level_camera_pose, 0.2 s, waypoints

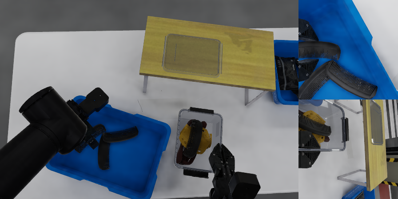R 229 742 111, 8 57 81, 99 5 -13, 4. L -164 853 166, 0 100 1, 69 1 -73, 39. Camera 869, 4 94 33, 100 -4 0
R557685278508557581599505487004 L459713292500600501569501427039

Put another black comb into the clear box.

R557685278508557581599505487000 L459711291500600500569500428027
